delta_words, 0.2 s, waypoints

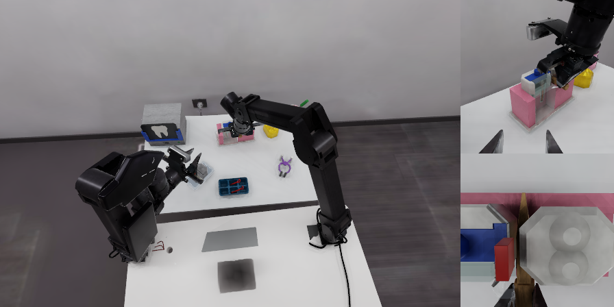R 25 841 523, -5 96 27, 98 0 18, 13. L -132 764 397, 55 15 82, 83 1 -55, 28. Camera 931, -1 89 46, 100 2 0

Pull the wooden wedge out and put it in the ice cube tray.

R up 1 near 10 tipaway 0 close 13 L left 5 up 3 away 9 tipnear 1 cw 5 tipleft 2 open 1
